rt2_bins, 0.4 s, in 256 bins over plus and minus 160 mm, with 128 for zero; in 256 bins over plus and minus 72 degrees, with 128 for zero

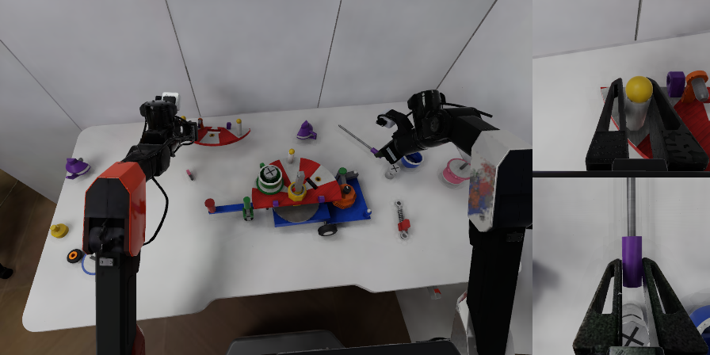R 501 -305 50, 37 27 -89, 58 -82 0, 13. L 635 248 77, 85 -13 -51, -15 -99 0, 14. Camera 73 61 688, 51 -5 -86, -9 -100 0

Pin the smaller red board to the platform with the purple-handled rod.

0 128 128 128 128 128 128 255 128 129 128 128 128 128 255
